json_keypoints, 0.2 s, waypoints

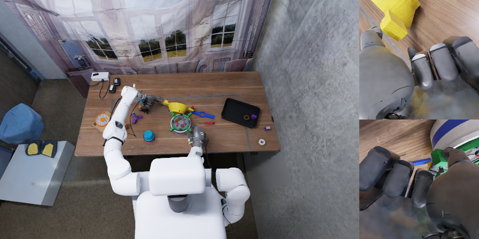R 424 -90 90, 44 38 -82, -67 74 -1, 13, tips -46 -155 228, -45 -175 229, -17 -148 130, 6 -146 128, 25 -145 122. L 648 105 126, -27 -88 -39, 20 34 -92, 57, tips -85 133 220, -86 201 220, -37 148 124, -17 150 123, 3 155 118. Camera -130 -5 1335, 46 -2 -89, -5 -100 -1
{"right": {"points": [372.1, -135.3, 187.8, 435.2, -102.1, 89.9, 413.3, -77.7, 89.5], "thumb": [-45.5, -155.3, 227.9], "index": [-45.5, -175.5, 229.2], "middle": [-17.3, -147.6, 129.9], "ring": [6.2, -146.4, 127.8], "little": [25.0, -145.1, 122.1]}, "left": {"points": [681.1, 210.7, 172.7, 656.0, 118.2, 90.8, 640.7, 91.8, 161.6], "thumb": [-85.2, 133.2, 220.1], "index": [-86.1, 201.4, 219.8], "middle": [-36.6, 148.2, 124.4], "ring": [-17.0, 150.2, 123.4], "little": [2.7, 154.8, 118.0]}}

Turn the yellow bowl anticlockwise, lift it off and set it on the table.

{"right": {"points": [372.0, -134.8, 187.8, 430.9, -97.0, 89.8, 417.5, -82.1, 89.5], "thumb": [-45.6, -155.1, 227.9], "index": [-45.4, -175.3, 229.1], "ring": [6.2, -146.3, 127.9]}, "left": {"points": [680.2, 197.1, 169.7, 655.8, 105.0, 86.5, 639.8, 77.7, 159.7], "thumb": [-85.0, 133.6, 220.1], "index": [-85.8, 200.7, 219.8], "middle": [-36.6, 148.2, 124.5]}}
